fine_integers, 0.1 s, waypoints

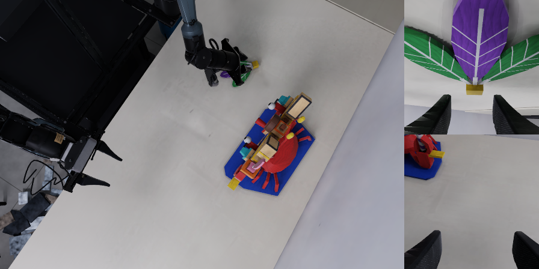R 222 -268 226, 79 11 -61, 16 -99 3, 62. L 332 257 46, 48 56 -68, -77 64 -1, 40. Camera 453 -195 964, -12 18 -98, 84 55 0
22197,-26789,22552,-27663,-2376,-13659,6228,33208,25706,4550,-10020,21379,4224,4021

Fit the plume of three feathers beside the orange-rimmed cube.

22318,-26779,22728,-27572,-2487,-13632,6319,33544,26590,4171,-10133,21180,4326,3980
